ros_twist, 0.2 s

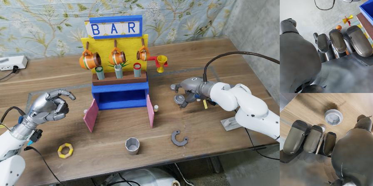R 525 -260 81, 1 6 -100, -99 10 0, 72, tips -64 -119 236, -63 -208 237, -22 -139 139, -2 -145 133, 13 -153 127. L 436 187 304, -48 -86 19, 87 -49 1, 50, tips -57 141 219, -58 204 220, -21 150 135, -3 156 125, 14 163 110. Camera 108 26 793, 57 -12 -82, -20 -98 0

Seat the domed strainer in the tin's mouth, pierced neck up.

right_twist: {linear: {x: 0.046, y: -0.027, z: 0.005}, angular: {x: -0.11, y: -0.01, z: 0.00}}
right_gripper: {position: 0.075}
right_thumb: {thumb_x: 0.000, thumb_y: 0.000, thumb_z: 0.000}
right_index: {index_x: 0.000, index_y: 0.000, index_z: 0.000}
right_middle: {middle_x: 0.000, middle_y: 0.000, middle_z: 0.000}
right_ring: {ring_x: 0.000, ring_y: 0.000, ring_z: 0.000}
right_little: {little_x: 0.000, little_y: 0.000, little_z: 0.000}
left_twist: {linear: {x: 0.004, y: 0.000, z: 0.004}, angular: {x: 0.01, y: 0.00, z: -0.01}}
left_gripper: {position: 0.052}
left_thumb: {thumb_x: 0.000, thumb_y: 0.000, thumb_z: 0.000}
left_index: {index_x: 0.000, index_y: 0.000, index_z: 0.000}
left_middle: {middle_x: 0.000, middle_y: 0.000, middle_z: 0.000}
left_ring: {ring_x: 0.000, ring_y: 0.000, ring_z: 0.000}
left_little: {little_x: 0.000, little_y: 0.000, little_z: 0.000}
